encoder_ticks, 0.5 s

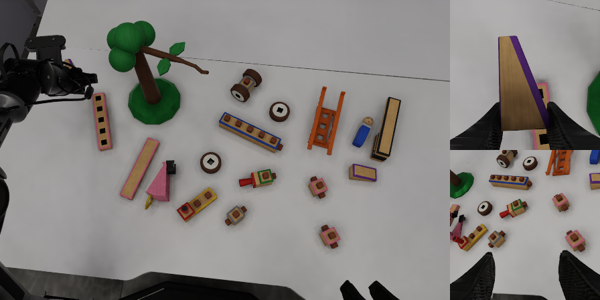R joints 12 17 -29 14 56 12, 133 -236 262, 73 36 -58, 12 -91 -40, 47. L joints 6 114 -86 6 37 -11, 490 390 129, 44 12 -89, 26 -97 0, 32. Camera 108 -23 870, 34 5 -94, 15 -99 0
2180,2238,1713,2203,2681,2187,47,2116,3345,1069,2116,2472,1922,32

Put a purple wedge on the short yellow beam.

2263,2515,1658,2400,2512,2443,47,2016,3132,1313,1987,2509,2036,20
